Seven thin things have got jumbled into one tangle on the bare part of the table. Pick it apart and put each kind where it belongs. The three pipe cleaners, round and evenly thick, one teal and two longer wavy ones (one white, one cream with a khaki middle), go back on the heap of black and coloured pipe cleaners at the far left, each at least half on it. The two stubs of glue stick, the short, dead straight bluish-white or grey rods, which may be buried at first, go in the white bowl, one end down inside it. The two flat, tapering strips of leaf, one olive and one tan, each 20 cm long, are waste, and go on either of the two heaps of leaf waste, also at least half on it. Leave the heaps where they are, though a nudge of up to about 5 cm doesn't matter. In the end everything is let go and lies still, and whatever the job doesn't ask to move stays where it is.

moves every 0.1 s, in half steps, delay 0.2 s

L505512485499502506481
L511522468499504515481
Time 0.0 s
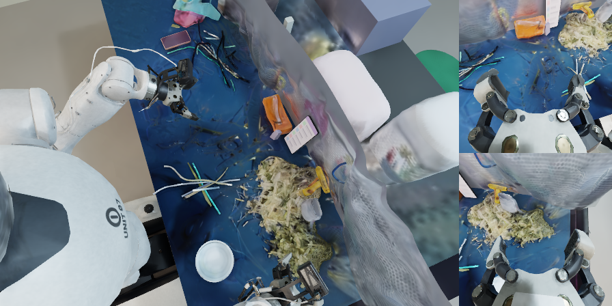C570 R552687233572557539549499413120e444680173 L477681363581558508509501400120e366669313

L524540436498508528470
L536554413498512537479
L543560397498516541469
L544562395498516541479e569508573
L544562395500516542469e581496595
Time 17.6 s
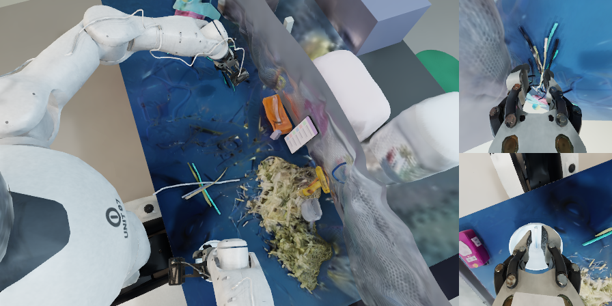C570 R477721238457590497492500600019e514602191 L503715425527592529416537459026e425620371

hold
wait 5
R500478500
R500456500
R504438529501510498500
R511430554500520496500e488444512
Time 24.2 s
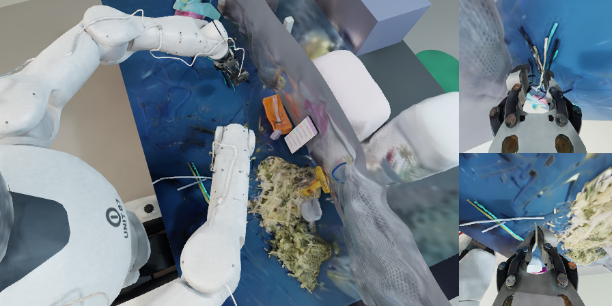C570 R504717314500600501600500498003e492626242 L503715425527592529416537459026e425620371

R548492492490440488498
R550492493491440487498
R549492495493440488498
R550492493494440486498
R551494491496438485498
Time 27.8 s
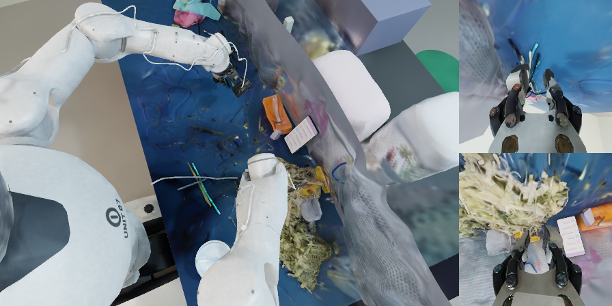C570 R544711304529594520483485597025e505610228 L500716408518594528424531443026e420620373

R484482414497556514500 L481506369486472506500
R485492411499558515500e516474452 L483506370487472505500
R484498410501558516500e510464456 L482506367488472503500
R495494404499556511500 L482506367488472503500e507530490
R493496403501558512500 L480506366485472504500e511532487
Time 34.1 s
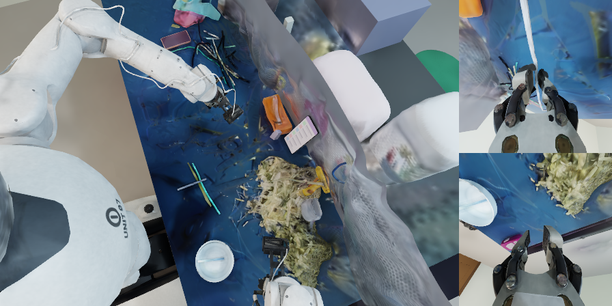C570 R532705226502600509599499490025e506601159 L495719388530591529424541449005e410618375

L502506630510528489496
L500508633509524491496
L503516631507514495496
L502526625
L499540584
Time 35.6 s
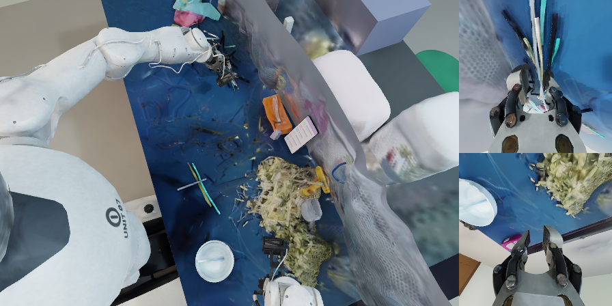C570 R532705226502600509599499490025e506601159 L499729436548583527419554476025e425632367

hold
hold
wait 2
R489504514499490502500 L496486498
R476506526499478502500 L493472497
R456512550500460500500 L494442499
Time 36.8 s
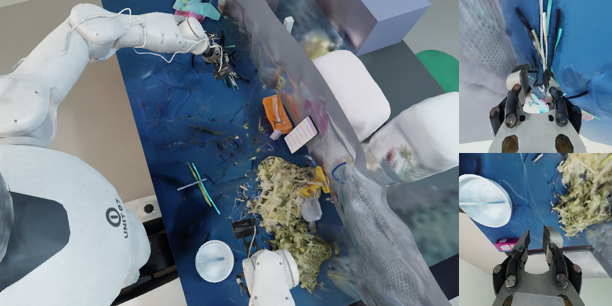C570 R519708241499600506595499532025e511601173 L497717435547584526419553476025e414621374

R427518582500440500500 L501494503
R429516581498440499500 L503496504
R429516583498440499500 L503496504
R429518583501440498500e492536590 L501496503
R427518582501440498500e486540589 L502496501
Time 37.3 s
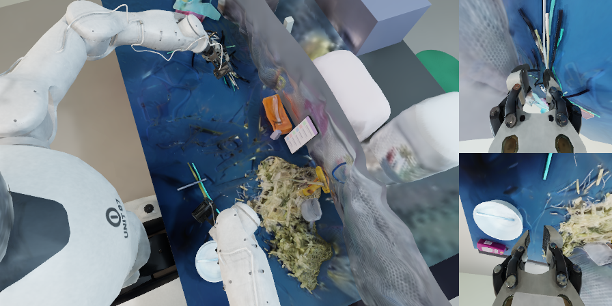C570 R501712262496600503563500578025e514607195 L497715434547584526419553476025e413620375

R424518583500442500500
R426516584500440500500
R429516583498440499500
R427520582501442498500
R427522582501442498500e446514594
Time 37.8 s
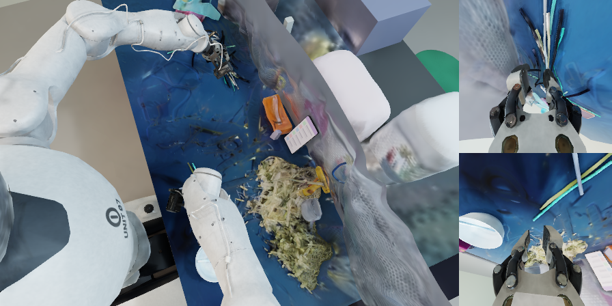C570 R484716283498600500511500599025e509614219 L497714434548584526419553476025e413620375

R423538581500450500500e428502603
R432548580499456497500
R462562551499476497500
R481570522
R496560503e473528518
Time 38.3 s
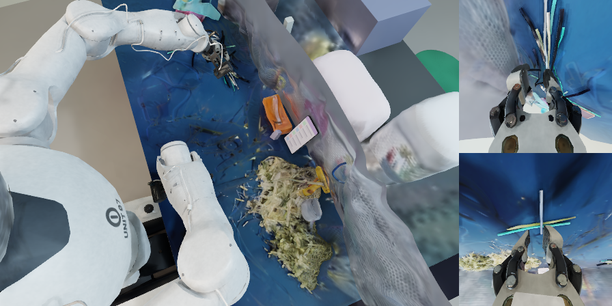C570 R466725304499600500466499594025e494619242 L497714435548584526419553476025e413620375

R495544497e480516513
R501528498
R501520498
R498510499
R498504499
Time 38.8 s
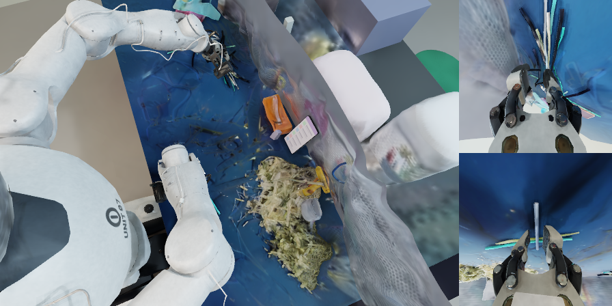C570 R465736305500600500465500594025e488625246 L497714435548584526419553476025e413620375

hold
hold
R500502500500500500475
R500502500500500500475
R500500500500500500487
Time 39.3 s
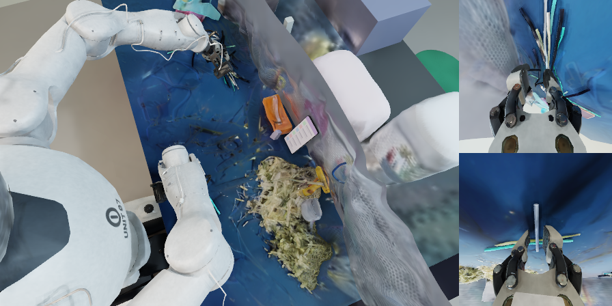C570 R465737305500600500465500594019e487626246 L497714435548584526419553476025e413620375

R500500500500500500495
R500500500500500500495
R500500500500500500495
R500490500
R500478500
R502454501
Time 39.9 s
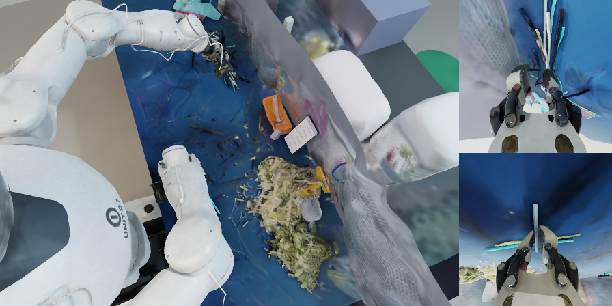C570 R465737305500600500465500594005e488625246 L497714435548584526419553476025e413620375

R504438502
R505442503
R505452503
R506474501e501468503
R504490502e498480504
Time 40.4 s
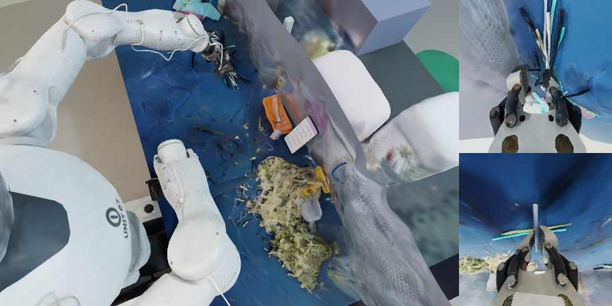C570 R464726305499600500465500594005e490619245 L497714435548584526419553476025e413620375

R505498498
hold
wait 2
R505484485497502505495
R509470471497504512495
R522446446495508520495
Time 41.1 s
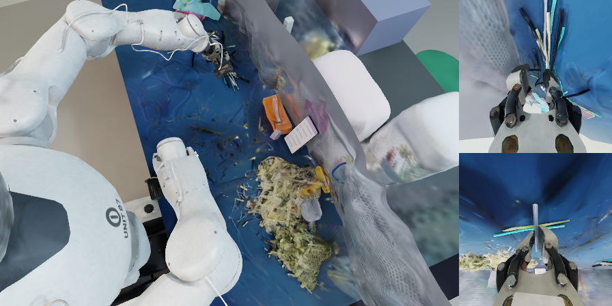C570 R465723304499600499465500594005e492614244 L497714435548584526419553476025e413620375

R526428424491512527495e554424435
R535432404490514531495e555420418
R543444392491514531495
R547466380491516533495
R543480379492516534495e540472395
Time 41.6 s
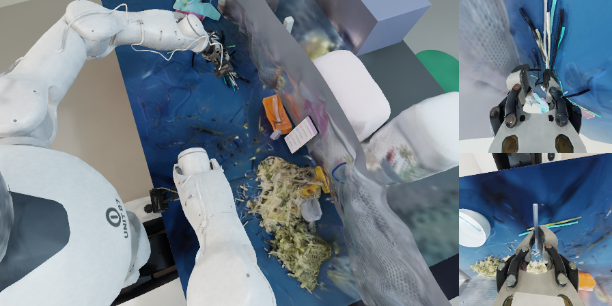C570 R469709286475597493473500596005e503602229 L497714435548584526419553476025e413620375

R540496377492516534495e527476402
R543502374493514532495
R541510378493514532495
R539516383493516532495
R530518415496512522495e504506460
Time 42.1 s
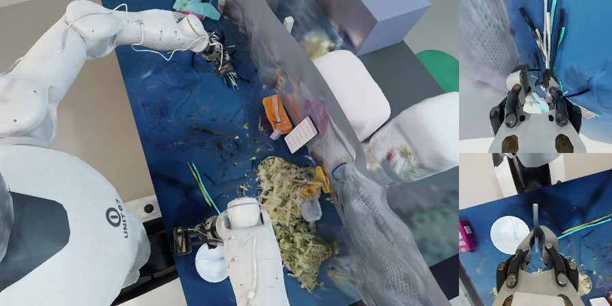C570 R479706255446584492485499599005e513597204 L497714435548584526419553476025e413620375

R520516441497508516495e502504483
R511506472498504508495
R506504492
hold
hold
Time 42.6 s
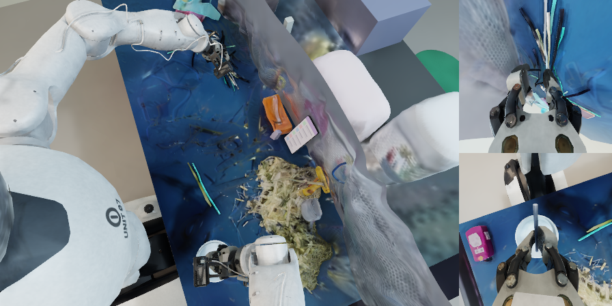C570 R484709238433574494492500600005e514600195 L497714435548584526419553476025e413620375

hold
R500524500
R500544500
R498560499
R498568499
R499554497
R499536497
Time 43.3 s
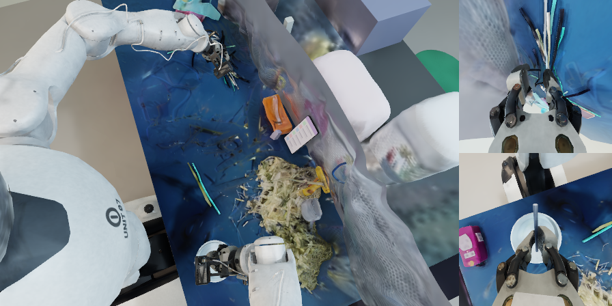C570 R484718239432574495493500600005e514605197 L497714435548584526419553476025e413620375

R500516500500500500516
R500506500500500500516
R502502501501500498512
hold
hold
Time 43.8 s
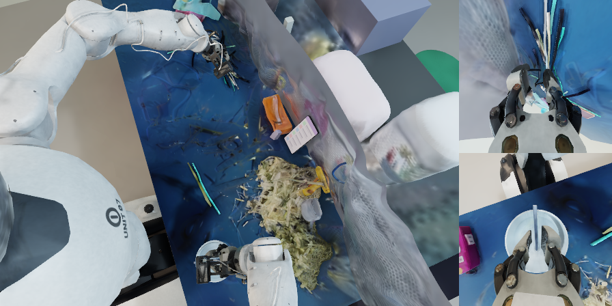C570 R484724238432573495493500600019e515610199 L497714435548584526419553476025e413620375

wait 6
R500476500 L498502477
R500454500 L499502453498498504500
R510426498499514497500 L499504406494498508500
R515406496500530496500 L502502377492496512500
R537430489500550491500 L500504358489498513500
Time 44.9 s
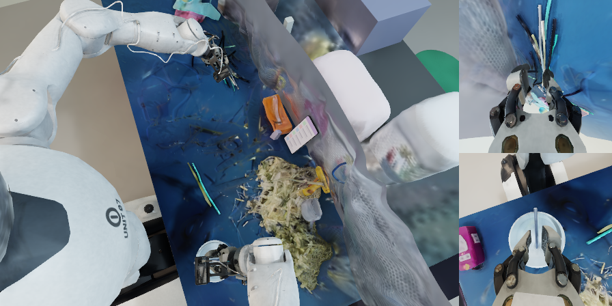C570 R484718238433574496495500600019e514606195 L496715428545585527418551474025e410618375

R550462484499562488500 L504502355490498511500
R555482473496566489500 L499504355490496511500
R555486473496568489500 L497506354490498511500e499518497
R558492472494568490500e462478417 L495508355491498514500e509526495
R557494474494568490500e462480431 L498510352489496513500
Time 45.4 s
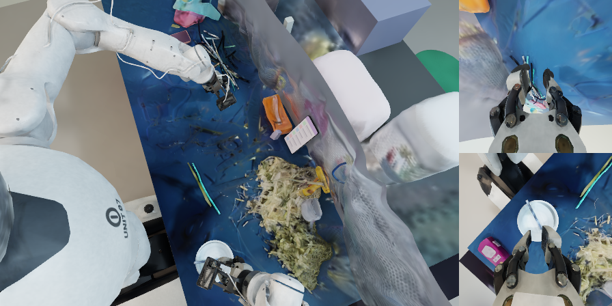C570 R495706235446580526544500590019e510595170 L495716395533591523415540466025e406617376

R558496472491568491500 L499508351488496512500
R554496471492566494500 L497506354490496511500
R556498472491566496500 L498506357490496511500
R556498472488568497500 L497508354488496512500
R553498473488564497500e470510457 L496506358490496511500e552548472
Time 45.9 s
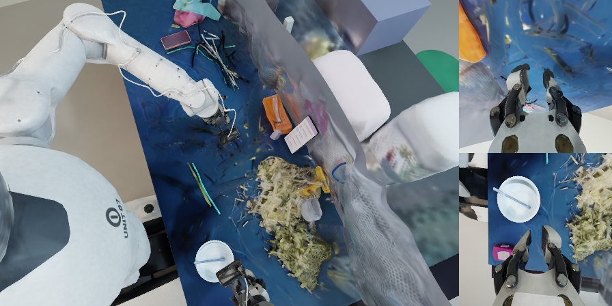C570 R510705228476586546589500546019e500592153 L493718359521596517413526458025e413623374

R551498473490562497500e473516460 L496506356490496511500e555552464
R539498483494548499500 L495508351486496511500
R525498490496532500500 L495506355488496512500
R512500494497514501500 L494508357489494513500
L496508358488494510500
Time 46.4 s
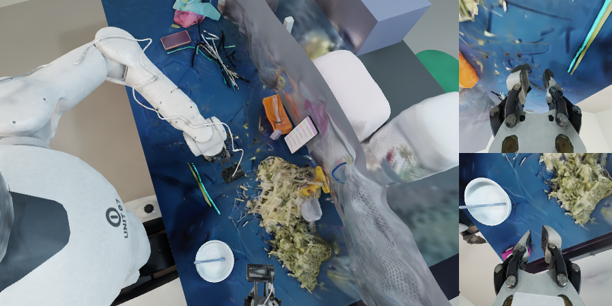C570 R523705222503590543600500494019e494594144 L492719323510599509413513452025e428633365

L494516361489494508500e570524434
L493526363491494509500e569520427
L496548403497500505500
L498566435
L493566472
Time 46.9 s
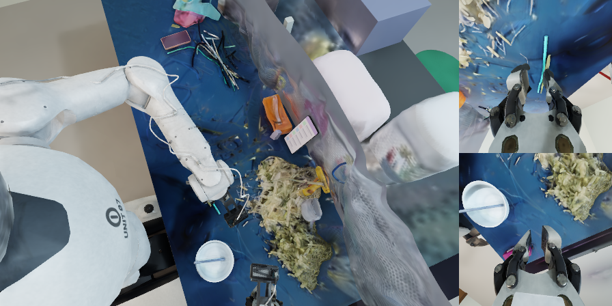C570 R524705222504591542600500490019e494594144 L491723288501600501416502446025e444640350

L494552490e511504483
L496536500e512492493
L499524502
L500518500
L500514500
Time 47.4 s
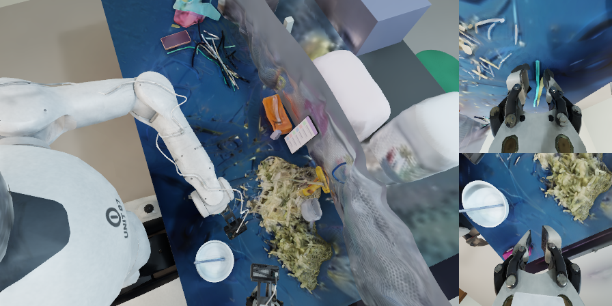C570 R524705221504591542600500490019e494594144 L490736283501600501415501447025e448644342

L496510498
L496504498e504494500
L496504498e506492501
hold
hold
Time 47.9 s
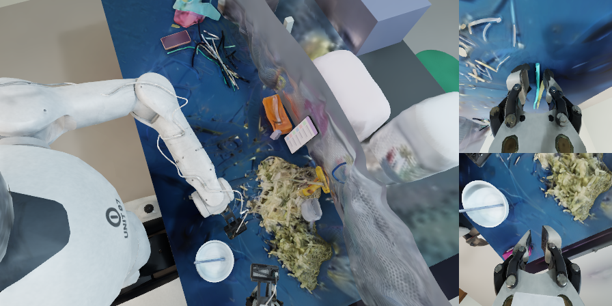C570 R524705221504591542600500490019e494594144 L490738283500600501415501447025e448644342

hold
hold
L500500500497498501475
L500500500499498502475
L501500503500500500487
hold
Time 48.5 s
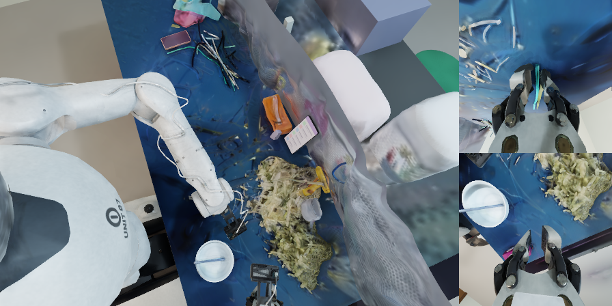C570 R524705221504591542600500490019e494594144 L490738282500600500416500446009e449643342

hold
hold
L501488498
L501478498
L500456500
L502438501
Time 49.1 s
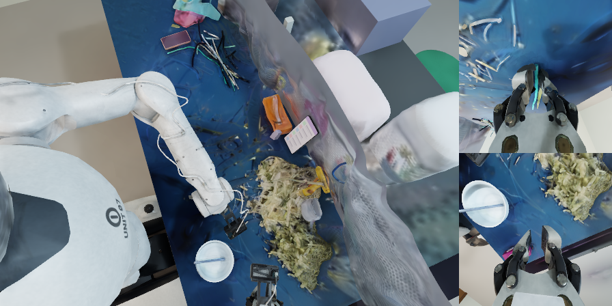C570 R524705221504591542600500490019e494594144 L490737283500600500415500447005e449642342

L505440498e515460516
L505452498e517458511
L505474503
L503492504
hold
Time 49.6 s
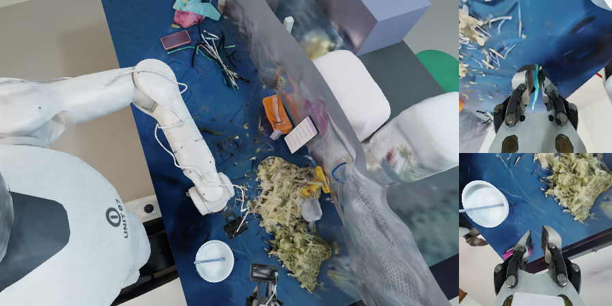C570 R524705221504591542600500490020e494594144 L490725282500600500416500446005e451636346

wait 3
L500498522503500499496
L502494546504500497496
L508488588506500492496
L510484616506500487496
L511484634508500488496e445452573
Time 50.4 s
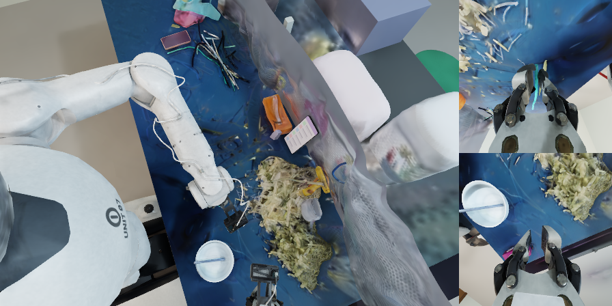C570 R524705221504591542600500490020e494594144 L490723289502600502416503446005e448633350

L508486635508500488496e440454564
L511490639508500488496
L509494638508500488496
L509496638508500488496
L507498637508500488496
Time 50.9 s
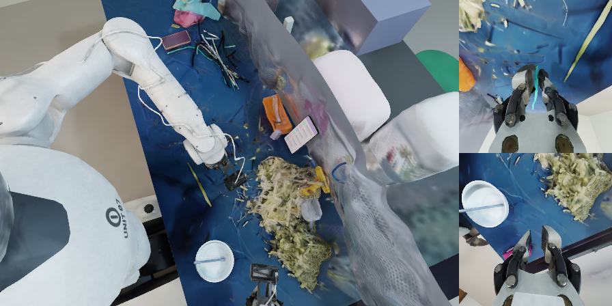C570 R524705221504591542600500490020e494594144 L493720323513599508416516448005e433623366

L508500639508498488496e431492527
L508500639508498488496e437498520
L506502639508498488496
L508500639508498488496
L508500639507498490496
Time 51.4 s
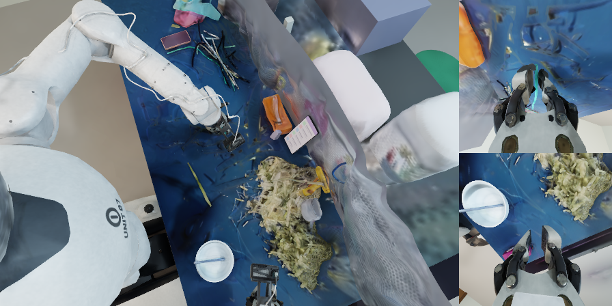C570 R524705221504591542600500490020e494594144 L496719358525596515418529450005e417619374

L504502642509498491496
L506500643510498489496
L505500640508500488496e485512499
L503500641506498492496e497520496
L503504641505496494496
